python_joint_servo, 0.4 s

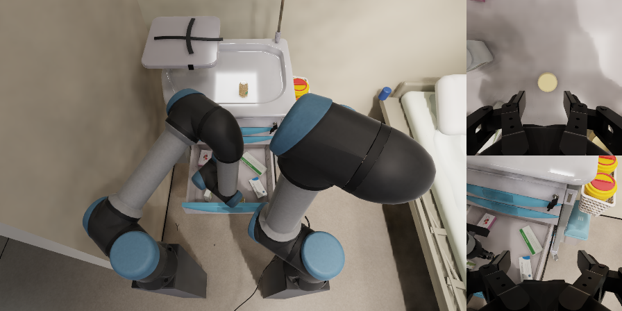R joints -214 -84 128 18 62 -222, 420 -233 74, 60 16 -79, 26 -97 0, 85. L joints -220 -22 116 -183 -90 -40, 442 49 -309, -1 1 -100, -1 -100 -1, 48. Camera -123 -28 938, 51 2 -86, 0 -100 -2
right.servo_j([-3.728, -1.460, 2.234, 0.316, 1.089, -3.874])
right.gripper.move(0.085)
left.servo_j([-3.848, -0.392, 2.027, -3.194, -1.572, -0.704])
left.gripper.move(0.048)

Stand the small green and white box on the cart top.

left.servo_j([-3.825, -0.494, 2.164, -3.236, -1.572, -0.681])
